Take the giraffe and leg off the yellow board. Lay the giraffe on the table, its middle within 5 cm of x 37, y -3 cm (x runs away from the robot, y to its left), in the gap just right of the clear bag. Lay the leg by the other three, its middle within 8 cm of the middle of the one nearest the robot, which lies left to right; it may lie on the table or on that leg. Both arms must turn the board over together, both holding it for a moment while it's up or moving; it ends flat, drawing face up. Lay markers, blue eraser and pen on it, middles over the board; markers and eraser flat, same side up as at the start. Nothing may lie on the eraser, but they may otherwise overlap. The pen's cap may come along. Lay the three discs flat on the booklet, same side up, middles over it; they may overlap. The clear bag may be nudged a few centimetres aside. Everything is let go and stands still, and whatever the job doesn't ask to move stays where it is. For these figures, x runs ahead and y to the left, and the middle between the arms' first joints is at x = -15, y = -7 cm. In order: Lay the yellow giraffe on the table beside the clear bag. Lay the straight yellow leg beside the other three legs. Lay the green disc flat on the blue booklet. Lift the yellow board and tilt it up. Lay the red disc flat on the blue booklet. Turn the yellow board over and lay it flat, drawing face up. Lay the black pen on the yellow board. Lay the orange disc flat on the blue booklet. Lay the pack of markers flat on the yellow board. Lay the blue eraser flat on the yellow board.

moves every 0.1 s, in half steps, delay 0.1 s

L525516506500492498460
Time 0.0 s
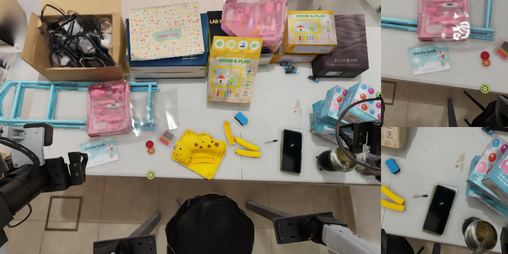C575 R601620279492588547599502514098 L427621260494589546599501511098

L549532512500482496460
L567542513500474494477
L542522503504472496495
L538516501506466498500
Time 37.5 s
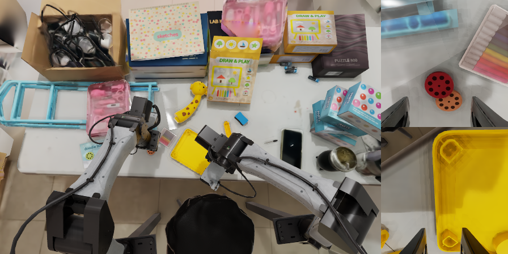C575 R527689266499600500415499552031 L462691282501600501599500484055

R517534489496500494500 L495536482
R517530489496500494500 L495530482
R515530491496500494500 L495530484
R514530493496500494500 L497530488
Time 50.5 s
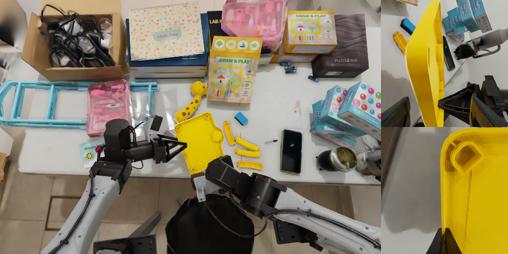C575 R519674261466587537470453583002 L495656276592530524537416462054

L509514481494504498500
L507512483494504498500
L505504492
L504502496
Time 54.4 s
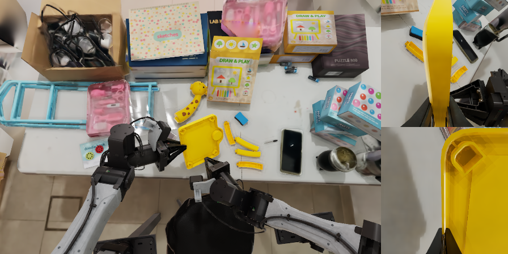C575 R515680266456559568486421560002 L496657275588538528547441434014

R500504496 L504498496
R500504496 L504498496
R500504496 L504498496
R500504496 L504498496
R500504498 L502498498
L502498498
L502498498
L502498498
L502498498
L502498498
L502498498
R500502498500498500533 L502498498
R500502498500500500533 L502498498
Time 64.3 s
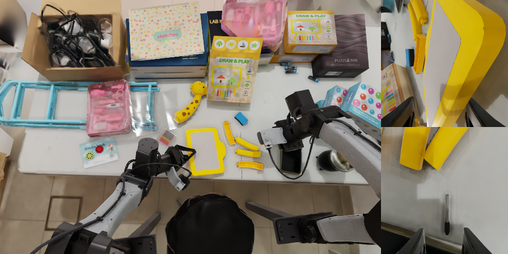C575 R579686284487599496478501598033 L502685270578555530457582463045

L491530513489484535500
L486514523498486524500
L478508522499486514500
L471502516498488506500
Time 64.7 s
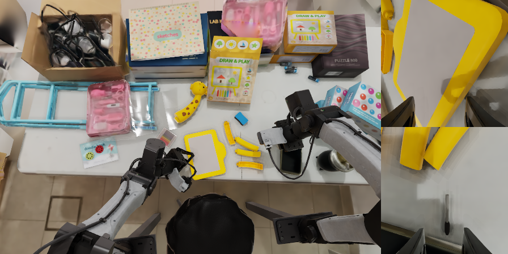C575 R579686284487599496478501598033 L500691268568568528448572453045

L467498511494488502500
L467478509494488506500
L476456506495490510500
L487426517495486518500
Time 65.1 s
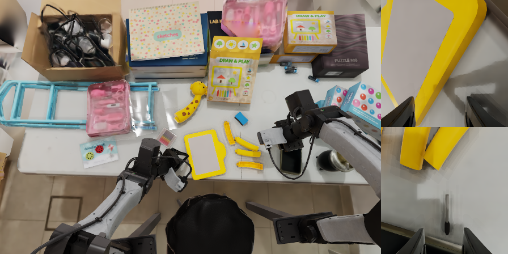C575 R579686284487599496478501598033 L495693267564572526448565445045

L490412531496482528500
L475426538495478535500
L463450539493478539500
L441476539489478541500
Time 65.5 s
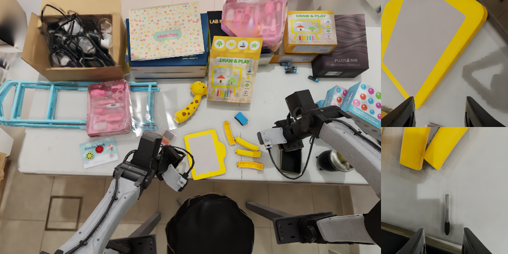C575 R579686284487599496478501598033 L492683267551583521444551434045

L431494539487478541500
L423510538485478543500
L414516535483478543500
L440508529492486533500
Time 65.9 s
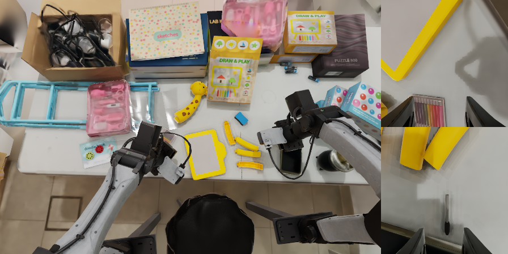C575 R579686284487599496478501598033 L482682270532594514443531424045

L444504530494486531500
L446504522490488531500
L444506524488486531500
L458504523494490523500
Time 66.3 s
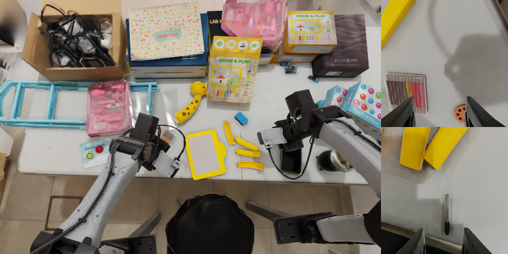C575 R579686284487599496478501598033 L475684272518598507445516418045

L463502521498492520500
L465500517497492518500
L465500517495492518500
L467500517495494518500
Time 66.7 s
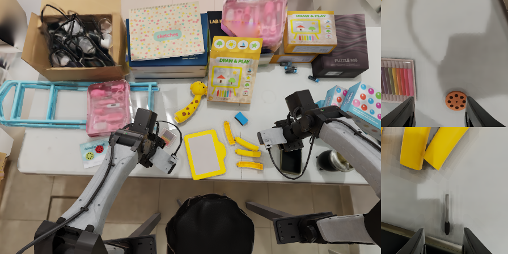C575 R579686284487599496478501598033 L470685274511599504447509415045

L471500516495494518500
L471500514497494518500
L471500514497494516500
L473500512497496514500
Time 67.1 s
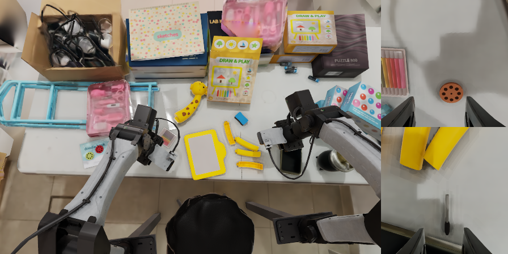C575 R579686284487599496478501598033 L467686274505600500449503414045

L479498514499496512500
L485498511501498510500
L489496509501498508500
L489496509501500508500
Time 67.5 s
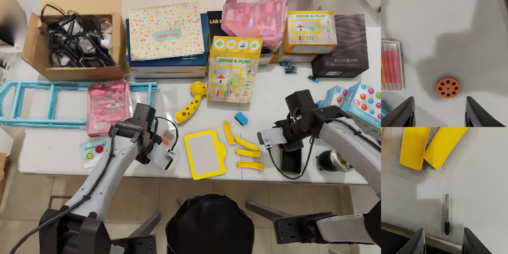C575 R579686284487599496478501598033 L465686275503600499450500413045

L489496509501500508500
L489496509501500508500
L490498507502500506500
L494500504
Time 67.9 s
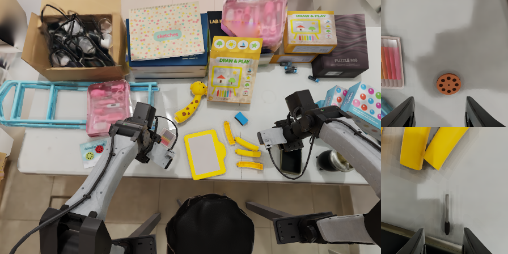C575 R579686284487599496478501598033 L465686276501600499451500413045

L496500502
hold
hold
hold
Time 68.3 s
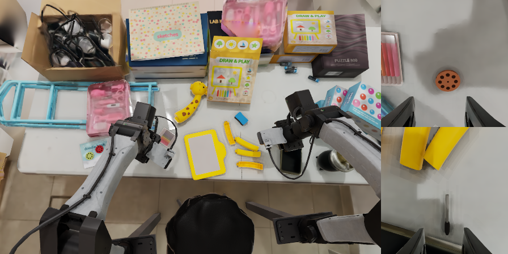C575 R579686284487599496478501598033 L464686276499600499451499413045

hold
R500512500 L488510495500500500510
R498524498 L473520488500500498510
R498534494 L477534484498500500505
R499544488494502498500 L486542479494504500500
R500542480490502499500 L499530482496506500500
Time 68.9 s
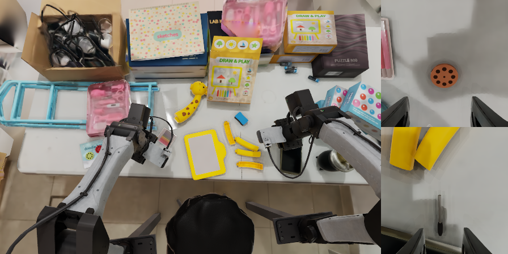C575 R578687285486599499478498598033 L460688276499600501453500412055

R500544480490502499500 L501534482494506500500
R501544482492502499500 L500536480494504500500
R500546480492502499500 L500536480494504500500
R500544478492500499500 L500534478492504501500
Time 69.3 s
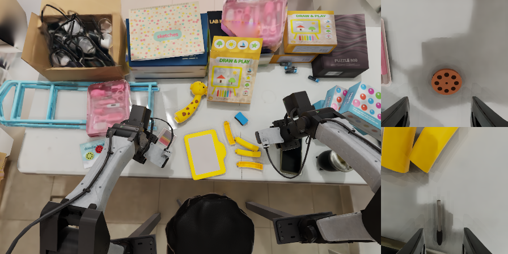C575 R578691285486599498478499598033 L460692277499600502453501412055

R500536478492500499500 L500528480494504500500
R501536482492500499500 L501528482494504500500
R499536484492500499500 L501528484494504500500
R499538484492500499500 L501528486494504500500
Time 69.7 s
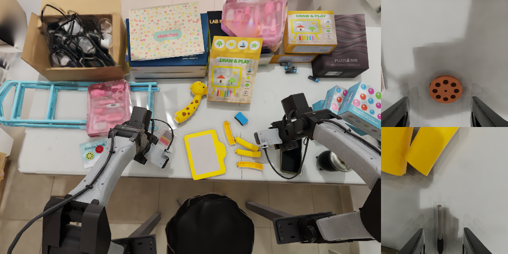C575 R578694285486599498478499598033 L461694277499600501453501412055

R501532482492500499500 L501524484494504500500
R500526480492500499500 L501518482494504500500
R500524480492500499500 L500514480494504500500
R500522480492500499500 L500514480494504500500
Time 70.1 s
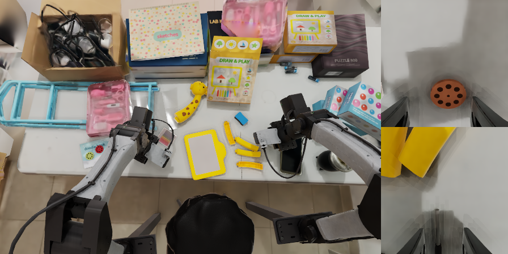C575 R578695286486599498478499598033 L461696277499600501453501412055

R500522480492500499500 L500514480494504500500
R501522482492500499500 L500514480494504500500
R499518484494500498500 L501510486496504500500
R497510490 L501506492
R497508492 L502504496
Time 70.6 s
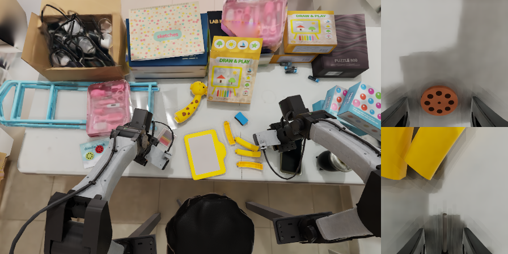C575 R578697284487599495478502598033 L460697275499600499452499412055

R499508492 L502504496
R499508492 L502504496
R499508492 L502504496
R499508492 L502504496
R499508492 L500504496
R499508492 L500504496
R497508492 L502504496
R497508492 L502504496
R499508492 L502502496
R500504494498502500466 L502502498498500498465
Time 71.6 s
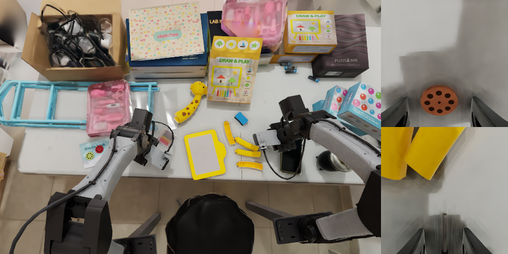C575 R578697284487599495478502598033 L460697275499600499452499413055

R498502496498502500466 L502500500498500498465
R497502492496500500488 L502500498498500498484
R498502494 L502500500500500498492
R498502494 L502500500498500498492
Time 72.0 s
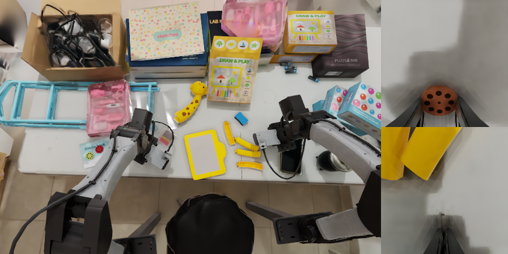C575 R578697285487599496479501598005 L460697276499600500451499413029

R498502496 L504500498498500498492
R498502496 L504488502500500498490
R498502494 L504476504
R496502496 L505454508502500498490
R498502496 L505432516506500498490
R498490500 L506424524512492497490
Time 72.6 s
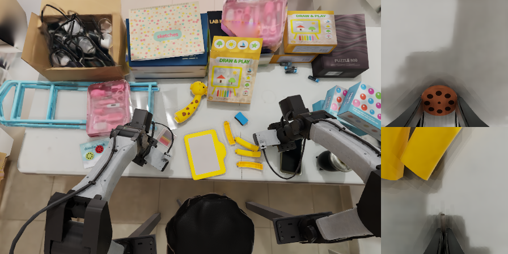C575 R578697285487599496479501598005 L460696273498600495451495413029

R498478502500500500496 L504420524516486497490
R497456508 L494428521516478497490
R494434523510500503496 L484436521516474497490
R488418527514518503496 L469448520514470497490
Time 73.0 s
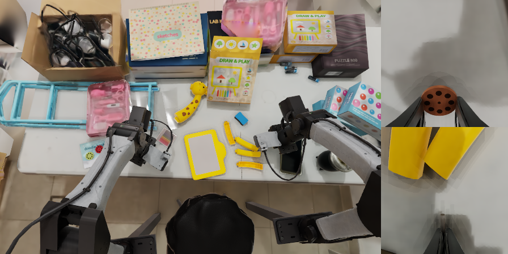C575 R579696282488599490479507597005 L459691273498600495455495411029

R484406523516532503496 L463454519514470497490
R464416523516546503496 L459458517512470497490
R444434524516552503496 L459460515512470497490
R427454518514556501496 L457464511510470497490
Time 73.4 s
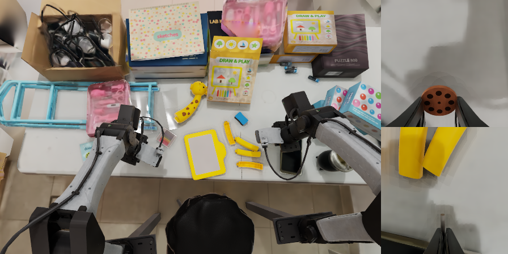C575 R576687282487599493492506600005 L453689273499600496467496406029

R421462518512560501496 L459464511510470499490
R419462520512562501496 L459464509510472499490
R418464528514564501496 L458466507510472499490
R420470526512566501496 L456466507510472499490
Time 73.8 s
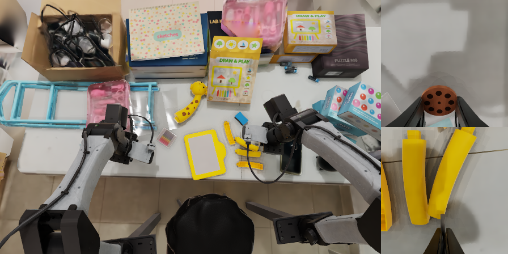C575 R564686280488599496517506598005 L446689274499600496479496402029

R420476524510566499496 L454466506510470499490
R419482522508566499496 L454468506508470499490
R419482522510566499496 L454468506508470499490
R417482522510566499496 L456468507508472499490
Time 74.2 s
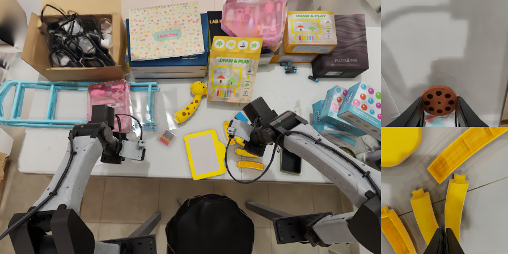C575 R551685280489599500544505590005 L438688273499600495492495400029

R417480522512566501496 L457468509510472499490
R417480522510566501496 L455468511510472501490
R419480520510566501496 L453468514510470501490
R419480520510564501496 L453474516510470501490
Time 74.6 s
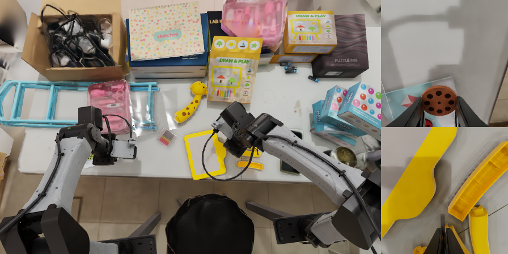C575 R537685280491600503567503574005 L431688272500600495505495400029

R421480518510562499496 L453478516510472501490
R445478518510548501496 L467480517508478501490
R455492519510540501496 L479496520508486501490
R463502521510534501496 L488506521508490501490
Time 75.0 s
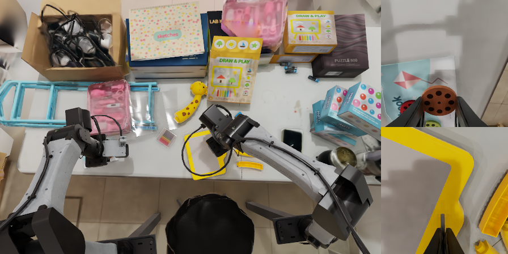C575 R527685280494600505584502555005 L425688271500600495515495401029

R463510519510530501496 L489516517506490500490
R465508515510524501496 L492518507502490500490
R471502520512516503496 L496520500500492498490
R478496524514510505496 L498518498500492498490
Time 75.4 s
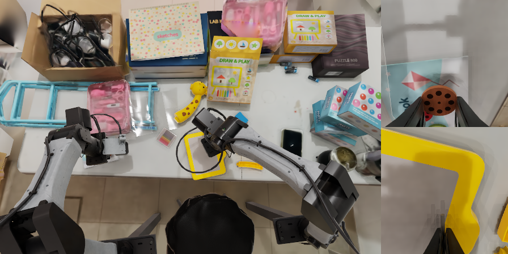C575 R523690279497600505590501543005 L424691273500600498517498401029

R484496523512506503496 L496516500502494498490
R489500517510504501496 L496516500502494498490
R493506515510502499496 L498516500500494498490
R493506515510502501496 L500516500500494498490
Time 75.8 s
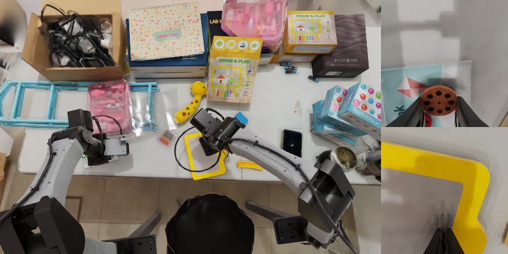C575 R522692281496600506592502540005 L424694273499600498517498402029

R497506510508500499496 L500510500500494498490
R500504506506500498496 L500504500502494498490
R500502506506500498496 L498500502502494500490
R501498508508500497496
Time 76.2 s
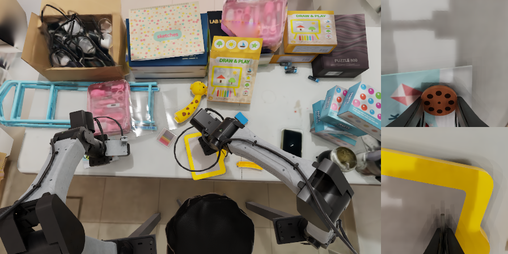C575 R521693281495600507592502540005 L424696273500600498517498402029

R501498508508500497496 L498496504502494498490
R499498508508500497496 L498496504502494498490
R499498508508500497496 L498496504
R500498506506500498496 L500496504
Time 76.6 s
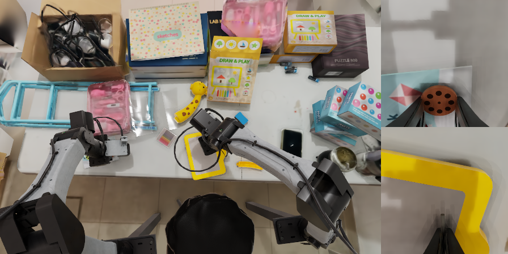C575 R521693282495600508592501540005 L424696272500600498519498402029

L500496504
L502496504
L500496504
L500496504
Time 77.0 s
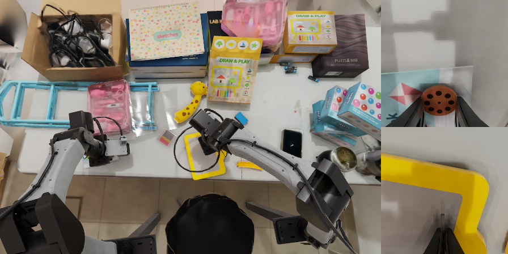C575 R521693282496599510592499540005 L424696272500600498520498402029

L500496504
L498496504
R498498498500500502536 L498498504502500502514
R498498498500500502536 L498498504502500502512
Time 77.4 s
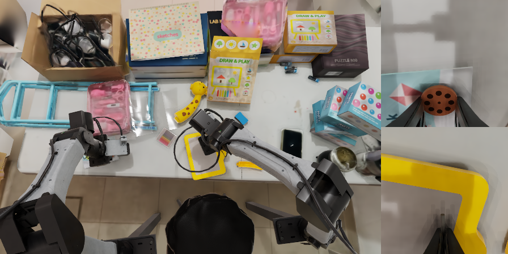C575 R521693282496599511592499540011 L424696272501600498520498402030

R500498498500500500522 L498498502500500502508
R498496500
R498494500 L498498502
R498494502 L498498502
R496482504 L498486506
R494470504502500504500 L497474508502500502500
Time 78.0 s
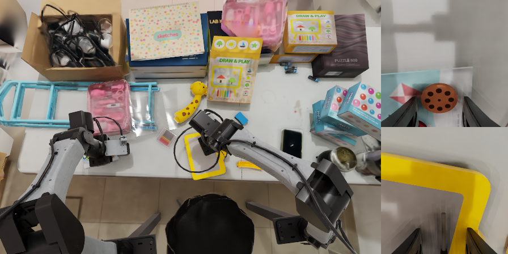C575 R521693282496599510592499540039 L424696273501600498520498402040

R489448511504500506500 L497454510504502502500
R485426513505500508500 L498440506
R494412527513494513500 L513428511508486499500
R505406536519488519500 L529420516514472497500
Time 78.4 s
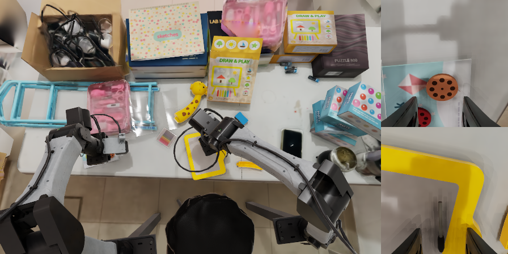C575 R522690281499600509592498540039 L424691273501600497521497402040

R527426544519484517500 L558440518514462495500
R550454550517482515500 L584464520511460491500
R558484546513486507500 L583484516507466489500
R559496538508484505500 L583492510507462487500
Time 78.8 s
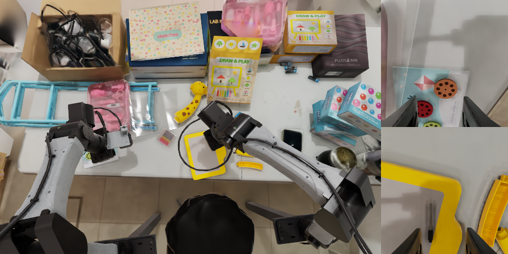C575 R525682287490598518589501545039 L431684276502600502536501407040

R555492538511480507500 L585494508507460487500
R551484536511482509500 L580494502505464490500
R551482538511482511500 L586498499503462488500
R551486538511480511500 L586500499503460488500
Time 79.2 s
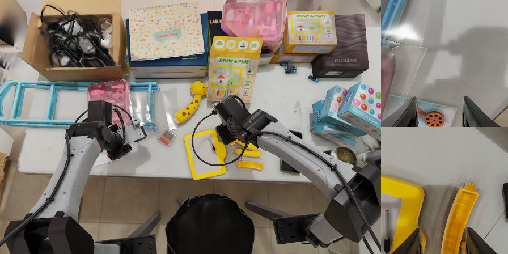C575 R534684293488597522587500550039 L443684279505600506551503414040

R547488533509482509500 L580500498503464490500
R549488534511480509500 L582498496503462488500
R545486535511480511500 L578500496503462490500
R545484533511482511500 L576500494501464490500
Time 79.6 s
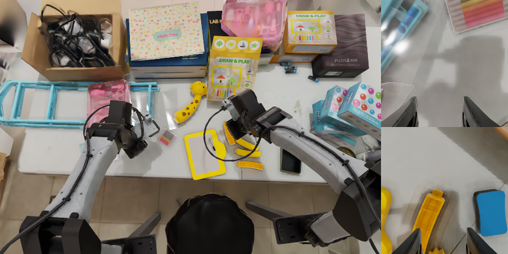C575 R542686299484595525584500555039 L456685282508599510565503424040

R530482522509484509500 L551498490499474492500
R521482516507486510500 L541500491499476492500
R519480515507486510500 L538500495502480494500
R521480518509488509500 L540502493500482494500
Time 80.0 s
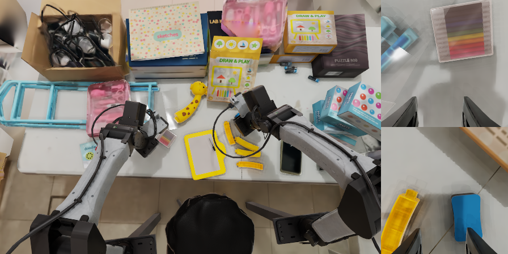C575 R548687303480594526580500559039 L464685283510599513575501434040

R521480516509490509500 L535504489500486496500
R515478515507490508500 L529504492500488496500
R513478513507492508500 L525506492498490496500
R513478513507492508500 L523506490498490498500
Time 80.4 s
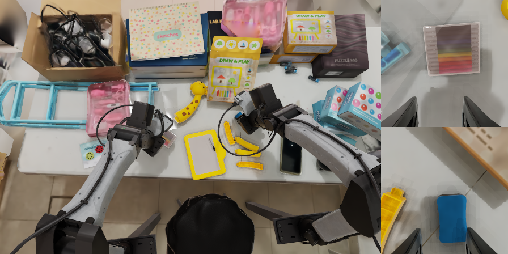C575 R551688305478594527579500562039 L469685283511598515579501439040

R513480515507494510500 L523506492498492498500
R515482513507494508500 L523508492498492498500
R511482509505494508500 L518508495
R506480506505494508500 L512508495
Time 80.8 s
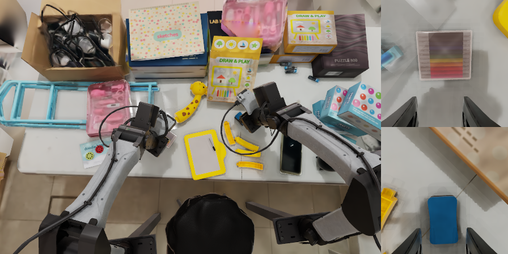C575 R553688306477593528578500563039 L472684283512598516582499443040

R502480506505496508500 L508508493
R502480504505496508500 L506508494
R504480506504498506500 L506508496
R504480504504498506500 L504508494
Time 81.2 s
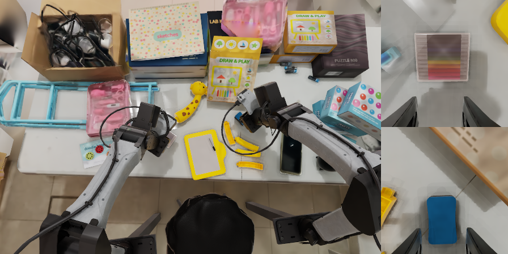C575 R553688307476593528577501564039 L473684283512598516583499444040

R502480504504498506500 L502508496
R500486504 L500508496
R500494502 L498508496
L498504496
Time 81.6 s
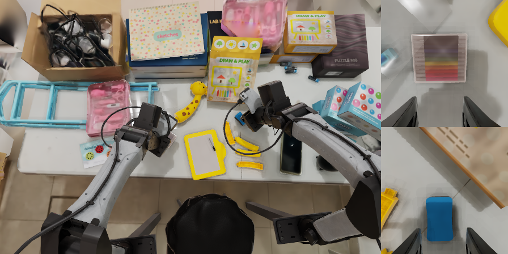C575 R553685307473592530576501565039 L474685283512598516583499444040

L498502496
L498502496
L498502496
L498502496
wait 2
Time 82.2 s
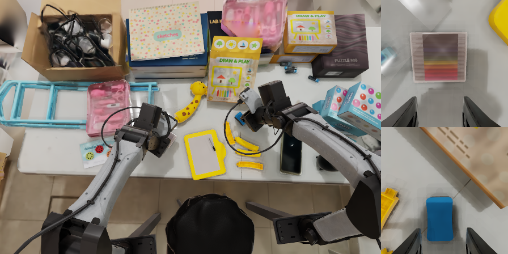C575 R553685307473592530576501565039 L474685283512598515583499444040

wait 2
R494518498500500500515 L500520504502500500540
R490530499500500500515 L500536506502498500540
R488540495498500498507 L500544504498498502519
R489536493494500496500 L498536498
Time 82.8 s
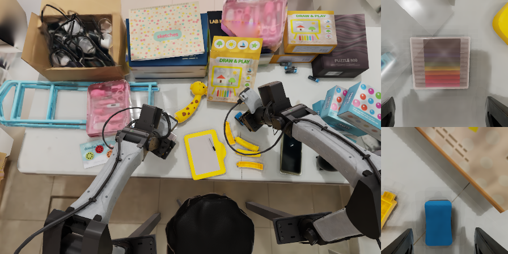C575 R553686308472590532576501565053 L474688284512598517583499444080

R493544490492500497500 L500528500
R495550492492502497500 L502520504
R495554490492502497500 L502522504
R497554488492502497500 L502522502
